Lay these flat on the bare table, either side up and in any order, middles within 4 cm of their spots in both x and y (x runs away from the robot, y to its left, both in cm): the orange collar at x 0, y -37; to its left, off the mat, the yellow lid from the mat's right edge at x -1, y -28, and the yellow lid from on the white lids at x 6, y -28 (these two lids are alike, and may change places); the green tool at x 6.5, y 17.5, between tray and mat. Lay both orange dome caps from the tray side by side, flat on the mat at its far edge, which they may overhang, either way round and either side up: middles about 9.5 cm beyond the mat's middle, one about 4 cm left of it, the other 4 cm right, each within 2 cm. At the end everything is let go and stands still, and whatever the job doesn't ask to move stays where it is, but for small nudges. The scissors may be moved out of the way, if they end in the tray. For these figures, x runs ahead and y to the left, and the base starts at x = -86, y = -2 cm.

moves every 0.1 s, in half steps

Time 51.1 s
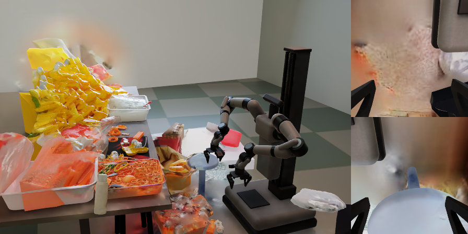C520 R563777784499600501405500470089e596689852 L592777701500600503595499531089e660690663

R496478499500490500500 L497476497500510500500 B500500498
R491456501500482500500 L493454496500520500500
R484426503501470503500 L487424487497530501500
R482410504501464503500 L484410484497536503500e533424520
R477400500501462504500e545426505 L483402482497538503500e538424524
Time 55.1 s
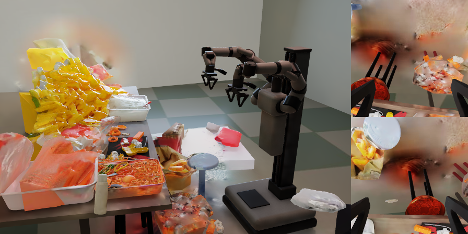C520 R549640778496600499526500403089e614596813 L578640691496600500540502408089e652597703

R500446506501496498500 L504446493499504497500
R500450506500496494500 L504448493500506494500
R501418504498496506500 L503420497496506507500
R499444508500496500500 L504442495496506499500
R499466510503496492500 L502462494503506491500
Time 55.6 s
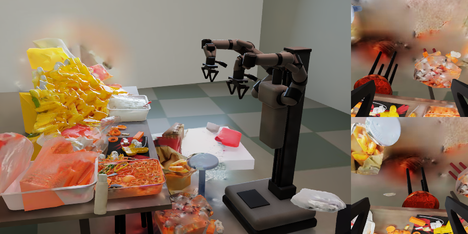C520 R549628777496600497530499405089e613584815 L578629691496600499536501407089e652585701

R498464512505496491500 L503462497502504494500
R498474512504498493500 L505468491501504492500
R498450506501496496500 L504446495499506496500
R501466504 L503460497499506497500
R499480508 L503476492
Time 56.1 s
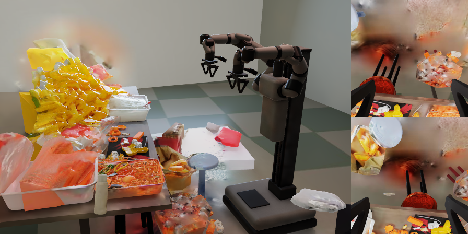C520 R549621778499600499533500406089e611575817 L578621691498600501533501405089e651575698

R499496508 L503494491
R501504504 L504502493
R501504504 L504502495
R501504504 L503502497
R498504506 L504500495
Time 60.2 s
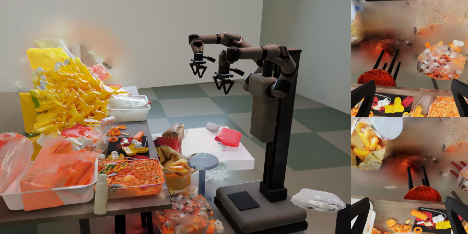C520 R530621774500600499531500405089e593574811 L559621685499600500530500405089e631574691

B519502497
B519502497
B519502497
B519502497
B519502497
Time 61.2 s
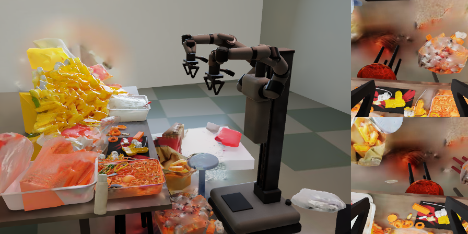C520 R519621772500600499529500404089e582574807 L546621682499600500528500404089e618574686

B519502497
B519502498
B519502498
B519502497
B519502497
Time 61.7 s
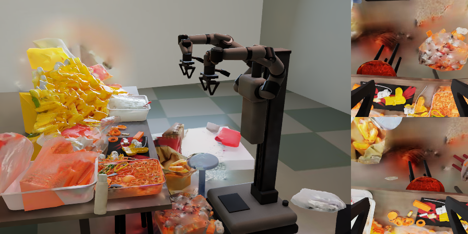C520 R513621770500600499529500404089e576574806 L539621680499600500528500404089e612574684

B520502497
B520501497
B520501497
B520501497
B519502497
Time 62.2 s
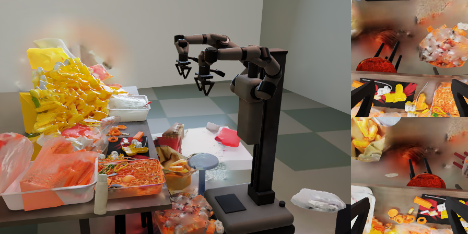C520 R507621769500600499528500404089e571574804 L533621679499600500527500404089e605574682

B519502497
B519502497
B519502497
B519502497
B519502497
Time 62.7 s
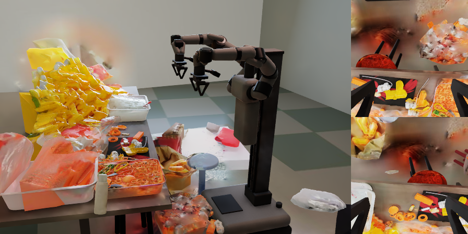C520 R501621768500600499527500404089e565574802 L526621677499600500526500404089e599574680

B520502497
B520501497
B520501497
B520501497
B519502497
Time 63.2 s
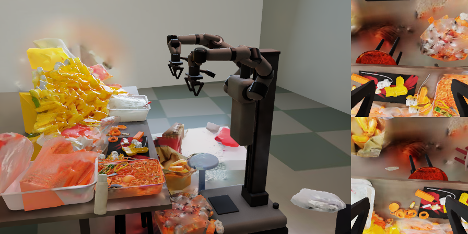C520 R495621766500600499526500404089e559574800 L520621676499600500526500403089e592574678

B519502497
B519501497
B519501498
B519501497
B520501497
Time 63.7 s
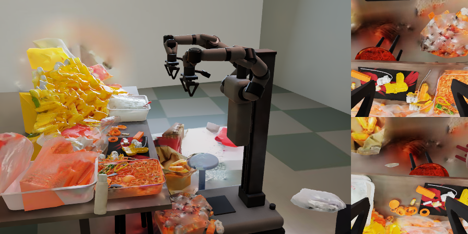C520 R490621765500600499526500403089e554574799 L513621674499600500525500403089e586574676

B520501497
B520501497
B520501497
B519501497
B519501497
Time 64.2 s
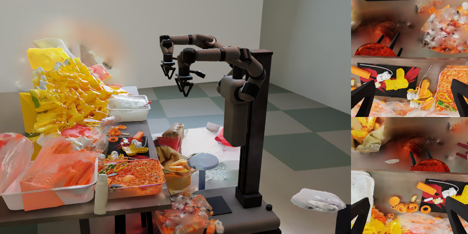C520 R484621764500600499525500403089e548574797 L507621673499600500524500403089e579574674

B519501497
B519501497
B520501497
B520501497
B520501498
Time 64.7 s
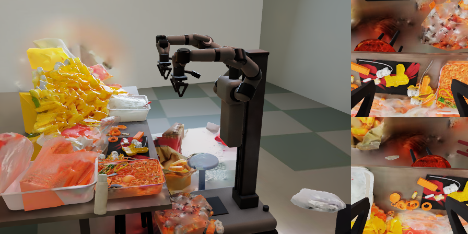C520 R478621763500600499524500403089e543574795 L500621672499600500524500403089e573574672

B520501497
B519500497
B519500497
B519500497
B519500497
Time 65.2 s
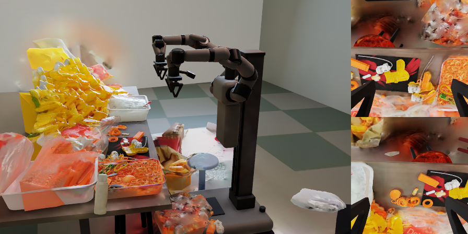C520 R472621762500600499523500403089e537574794 L494621671499600500523500403089e566574671

B520501497
B520501497
B520501497
B520501497
B519500497
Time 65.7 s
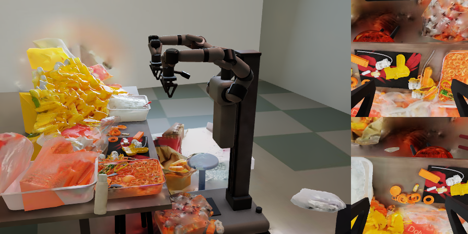C520 R466621761500600499523500403089e531574792 L487621669499600500522500402089e560574669

B519500497
B519500497
B519501497
B520501497
B520501497
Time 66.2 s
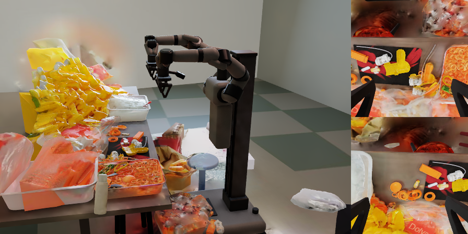C520 R460621760500600499522500402089e526574791 L481621668499600500521500402089e553574667

B520501497
B520500497
B519500497
B519500497
B519501497
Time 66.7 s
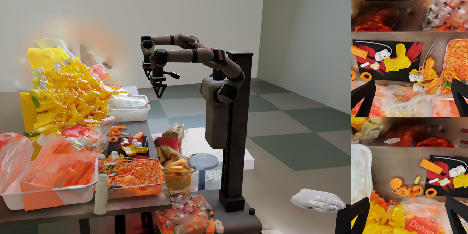C520 R454621759500600499521500402089e520574790 L474621667499600500521500402089e547574666

B515500498
B510500499
B505500500
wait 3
B506502499
B510504498
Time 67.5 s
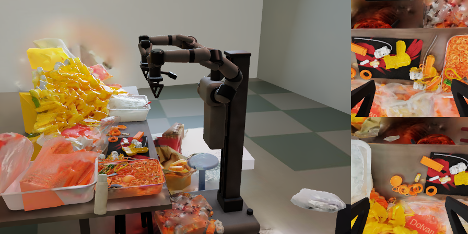C520 R452621758500600499521500402089e517574789 L471621667499600500520500402089e543574665

B515506497
B517507497
B518508497
B518508497
B518508497
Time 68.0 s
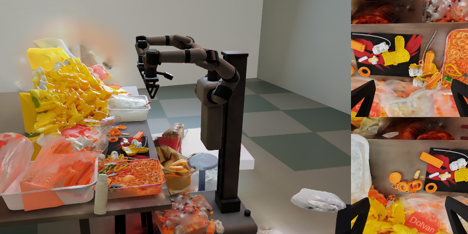C520 R447621756500600499520500402089e513574786 L466621664499600500520500402089e538574662

B518508497
B518509497
B518509497
B518509497
B518508497
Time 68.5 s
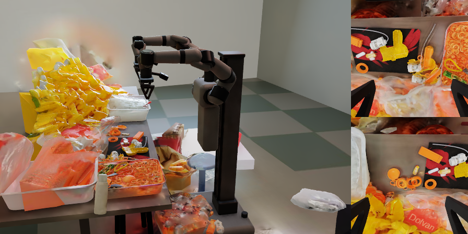C520 R442621753500600500520500402089e508574783 L460621661499600500519500402089e532574658

B518508497
B517508497
B517508497
B517509497
B518509497
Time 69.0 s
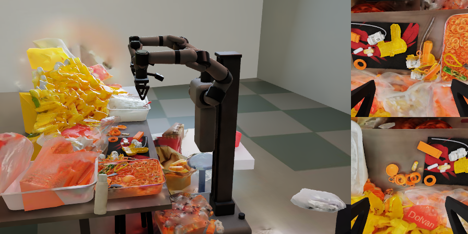C520 R437621751500600500519500402089e504574780 L454621658499600500518500402089e527574655

B518509497
B518508497
B518508497
B518508497
B518508497
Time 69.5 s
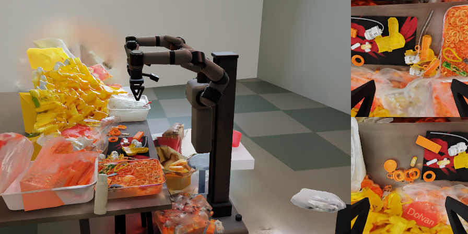C520 R432621748500600500518500402089e499574776 L448621656499600500517500402089e521574652

B518509497
B518509497
B518509497
B518508497
B518508497
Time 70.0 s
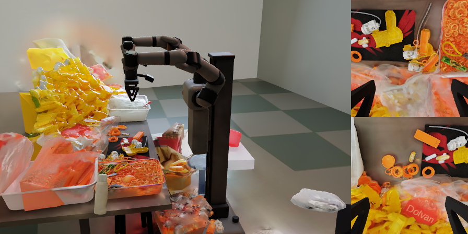C520 R427621745500600500517500402089e494574773 L443621653499600500517500401089e515574648

B517508497
B517508497
B517508497
B518508497
B518509497
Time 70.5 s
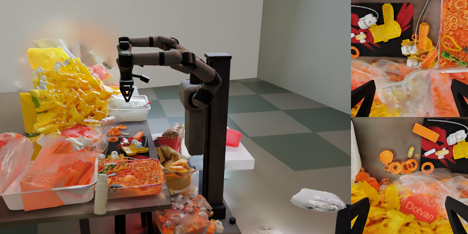C520 R422621743500600500517500401089e489574770 L437621650499600500516500401089e510574645

B518509497
B518509497
B518509497
B518508497
B518508497
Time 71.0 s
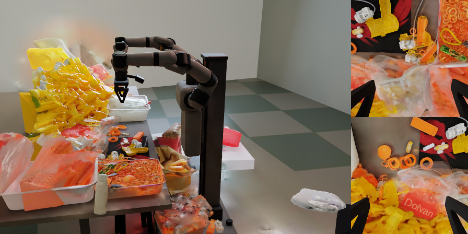C520 R417621740500600500516500401089e484574767 L431621647499600500515500401089e504574642

B518508497
B518508497
B517509497
B517509497
B518509497
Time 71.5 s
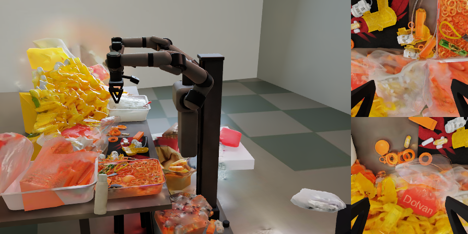C520 R412621737500600500515500401089e479574764 L426621645499600500514500401089e498574639

B518508497
B518508497
B518508497
B518508497
B518508497
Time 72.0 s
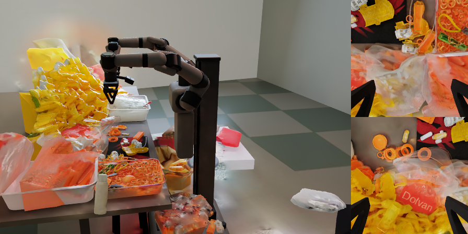C520 R407621735500600500514500401089e475574761 L420621642499600500514500401089e492574635

B518509497
B514507497
B509505498
B505502499
hold
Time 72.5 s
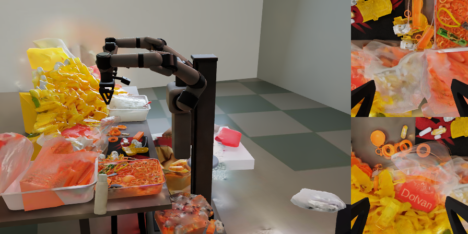C520 R404621733500600500514500401089e471574759 L416621640499600500513500401089e489574633

hold
hold
R501522494500504500500 L500516488500490500500
R500548488500506502500 L499534476500482500500
R500564482500508500500 L498544469502476500492
R500566484498510500500 L496548467504474501492
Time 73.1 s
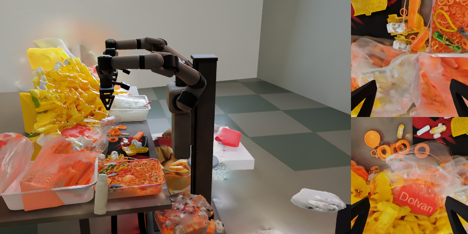C520 R404631730499600500510500400089e472574761 L416628635500600499526499403084e490575630

R499568490500510498500 L498550467502474500495
R500566486500508500500 L498548467502474500495
R498566482500508500500e490516527 L498550467502474500495
R500562484498508500500e489516525 L501550466502476500500
R501566490498510498494 L501552466502476498494
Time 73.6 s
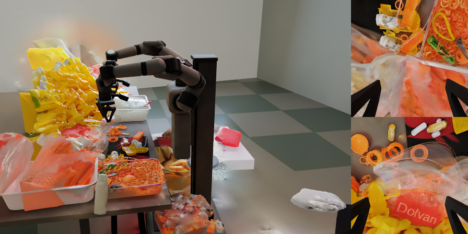C520 R403647725499600500503500400088e470577766 L415641627499600500546500411075e493577625

R499570492500510498494 L498548467502474500494
R502572486500508498500 L500550468500474500500e507514477
R502574486500508500500 L501552466500476500494e507514475
R502574482500508498500 L499552464502474500494
R502572482500508498500 L498550467502474500500
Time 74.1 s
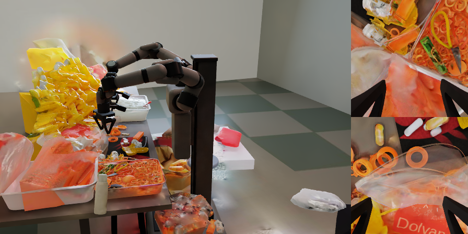C520 R403664722499600499494499400083e466580767 L414653619499600500565501424064e494580621

R502574482502508498500 L501554466500474498495
R504576482502508498500 L501556464500474500495
R504568484500508498500e470524500 L500552468502476500500
R504568484500506498494e469526502 L500550468502476500494
R502572484500508498494 L498550467500474500495
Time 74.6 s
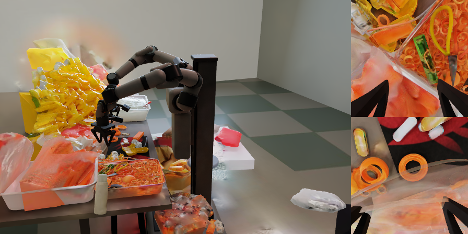C520 R402681718499600500486500401079e459586766 L414666611499600500580500440055e493583618

R500568482500508500500 L500550468500474500500e497522475
R506556483 L500550470502476500495e497524473
R505544491500504498500 L502546470502478500494
R503532494 L502540472500482498500
R503526496 L497528479500486500500
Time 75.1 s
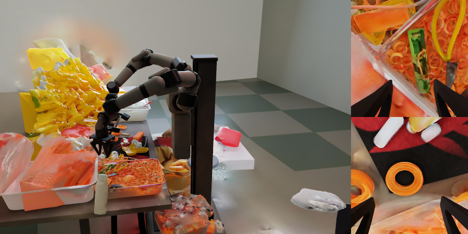C520 R403692714499600499482499402077e453590764 L414677604500600500590500455048e492588615

R502520498 L498520484500488500500
R500510500 L499518490502490502500
R500504502 L497516490502490502500
R499502504 L499514490502492500500
R499502504 L499512492502494500500
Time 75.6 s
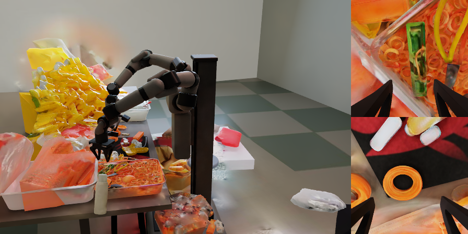C520 R403694714500600499482499402077e452591763 L414681601500600500592500462048e491589614

R499502504 L497510494500494500500
L497510496500494500500
R499502504 L499510494502494500500e503508490
L499510496502494502500e503508490
L501506494
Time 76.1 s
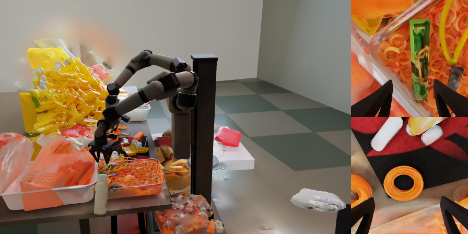C520 R403694714500600499482499402077e452591763 L413683600499600501594501466048e490591613

L501500494
hold
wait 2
R500502500 L502504498
R500506502500502500500 L506508501
R499506504 L506508501
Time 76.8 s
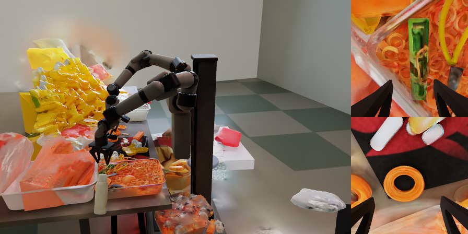C520 R403695715499600500482500402077e452591763 L414684600499600501594501466048e490591612

R499506504 L508508501
R500506502 L506508499
R499506504 L508510501498500498500
R501508504 L506508501
R500504502 L504506503
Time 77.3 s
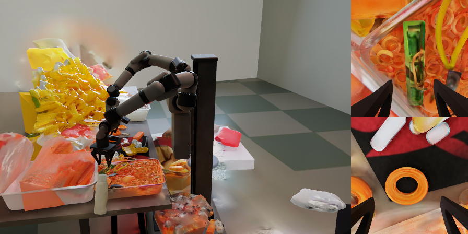C520 R403697715499600500481500402077e451592764 L415686600500600500594500467048e491591612

R500504500 L504508501
R500506500 L504510501
R500508502 L504512503
R502508502 L504512503
R500506500 L502510502
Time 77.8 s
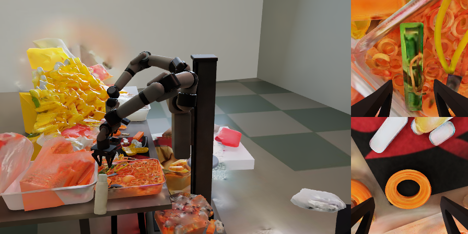C520 R403699716500600500481500402077e451593764 L416688600500600500594500467048e490592612

R500508500 L502512500
R500508500 L502512502e501506492
R500508500 L502512502e501506492
R500504500 L499506504
R500504500 L498504498
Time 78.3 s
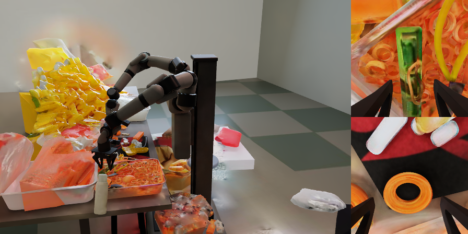C520 R402701716500600500481499402077e450595763 L417691600501600500594499466048e490593611

R500506500 L496506499
R502510500 L496508501
R502508500 L494504501
R500506498 L494504501
R500506498 L494506501
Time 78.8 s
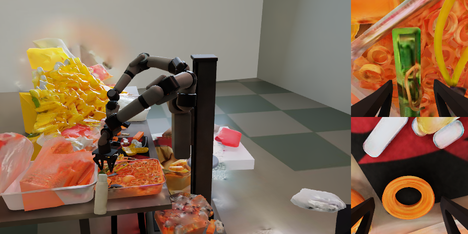C520 R403703716500600500481500402077e449596763 L417693600501600500594499467048e489594611

L494502501
R500504500 L494502501
R500506500 L494504499
R500508500 L494508499
R502508500 L496508501
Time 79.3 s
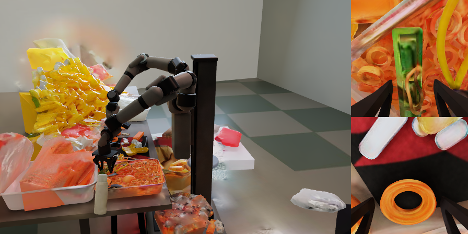C520 R402705716500600500481500402077e448597763 L417694600501600500594499467048e489594610

R500500500 L500500500
R500500500 L500500500
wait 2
R500500500500500500495 L498500502500500500495
R500500500500500500495 L498500502500500500495
R502500500500500500490 L498500500500500500490
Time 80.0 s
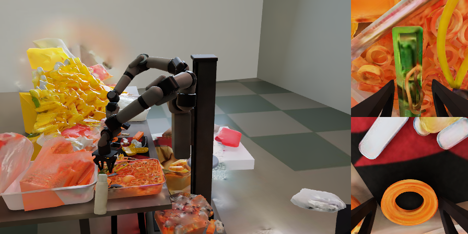C520 R402706716499600500481500402072e448597763 L417694599500600500594500467042e489594610

R502500498500500500490 L500500500500500500490
R502500498500500500490 L500502502500500500490
R504500499500500498490 L500500502500500500490
R504500499500500498490 L498500502500500500490
R504500497500500498490 L498500502500500500490
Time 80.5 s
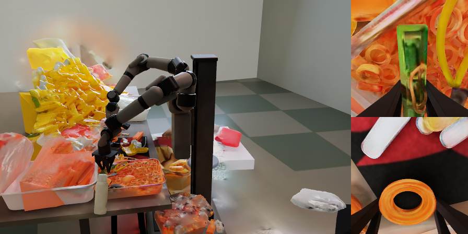C520 R402706716499600500481500402059e448597763 L417694599500600500594499467025e489594610

R504500499500500498495 L500500502500500500490
R504500499500500498495 L497500504500500500495
R504500499500500498495 L497500504500500500495
R504486499500498498505 L497486504500500500495
R504472499 L497472504502500500505
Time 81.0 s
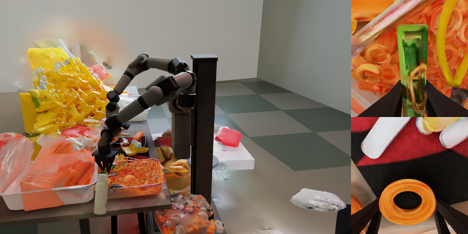C520 R402705716499600500482500402059e448596763 L417694599501600500594499467024e489594611

R502456498 L499454504
R502446498 L497440504
R500446498 L496440501
R500452498 L495450505
R500472500 L499472506
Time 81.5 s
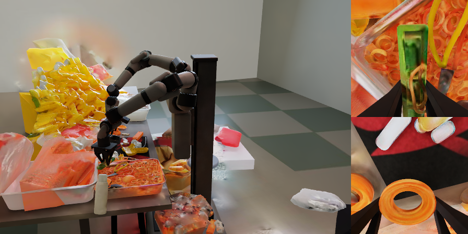C520 R402696716499600500482500402059e452592763 L417684599501600500594499467024e493591611

R502484498 L497484506
R504492497 L499492506
R504492497 L497492506
R504492499 L497492506
R502492498 L497492506
R502492498 L499492504
R502492498 L499492504
R502492498 L498494502
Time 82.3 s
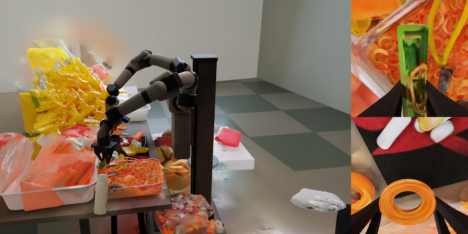C520 R402695716499600500482500402059e452591763 L417683599501600500594499467024e493591611

R504492499 L498494502
R502494498 L497494504
R502496498 L499494504
R500496498 L499494504
R500496498 L500494502
R500496498 L500494502
R502496498 L500494502
R502496498 L500494502
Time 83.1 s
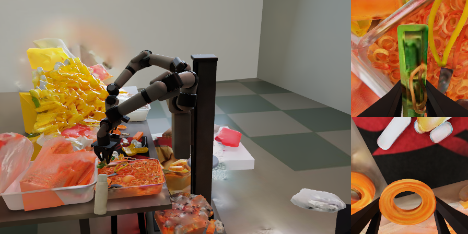C520 R402695716499600500482500402059e453591764 L417683599501600500594499467024e494591611

L500496502
R500496498
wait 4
R513498524500512500500 L521500521500506500500
R526500548500522500500 L543502540500510500500
R518502545500518502500 L535502525498508502500
R516500545500518502500 L532500516497506504500
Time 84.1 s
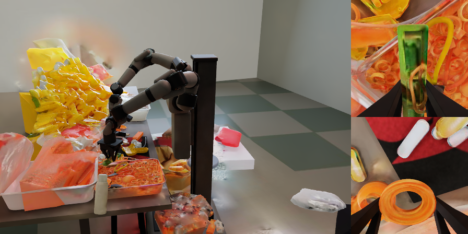C520 R406695723500600501472501404059e457589768 L423683607501600501592499461024e499589611

R522498547498522502500 L543500528497508504500
R531500559498526500500 L556504546498512502500
R514502544500518502500 L531500522498506502500e540506489
R515500538500518502500e531504536 L527498522497506504500e542510487
R524500544498522502500e540506546 L545506528498508500500
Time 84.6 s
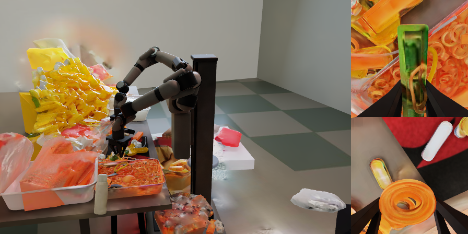C520 R412695732500600499456499410059e465588775 L432683616499600501589501454024e510588611

R531504567500528500500 L567514543501512496500
R521506555502520500500 L539504523498508500500
R522502547502518500500 L535504523498508502500
R525500552500522502500 L546510530496510501500e551518493
R533504569500528500500e564514549 L560514546498512500500e560524492
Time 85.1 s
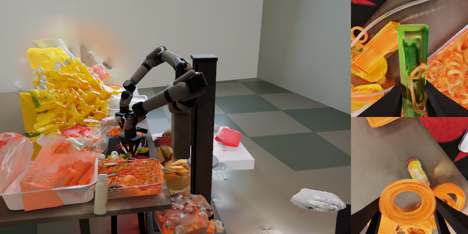C520 R418696746500600499440499420059e475588783 L444685626499600500583501444024e520590610

R520502547500520500500e547518541 L537510523
R521502543500520500500 L536516519500504500500
R528504550500522500500 L547524528498508500500
R532504563502526500500 L558528548500512500500
R520502547502518500500 L531512526500506502500
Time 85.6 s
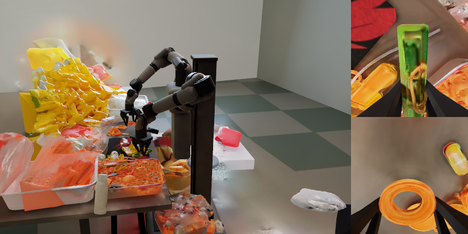C520 R424696758499600499426499432059e488591790 L456689635501600500579500438024e529594610

R521500543500518502500e551518525 L522516517500504502500e517514494
R531504557500524500500e565522527 L524528517498504502500e509514491
R539510572500532498500 L537538527500506498500
R536520565502528498500 L526546516
R527524552502522500500 L509550505
